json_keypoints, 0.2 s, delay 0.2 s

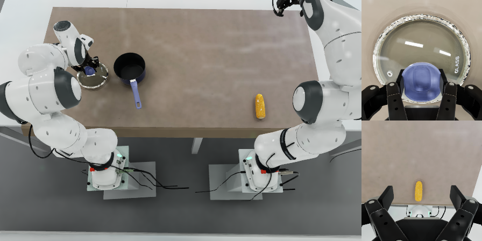R 508 -417 411, -3 2 -100, 3 -100 -2, 87. L 446 517 50, -1 2 -100, 30 -95 -2, 53. Camera -227 22 1171, 33 0 -94, 2 -100 1
{"right": {"points": [511.5, -419.2, 530.8, 506.0, -363.4, 412.0, 509.5, -470.3, 409.7]}, "left": {"points": [446.7, 515.5, 170.1, 456.4, 482.5, 49.5, 434.6, 552.4, 50.8]}}

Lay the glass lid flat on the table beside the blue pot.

{"left": {"points": [447.0, 515.4, 167.2, 451.3, 500.3, 47.1, 441.6, 531.7, 47.3]}}
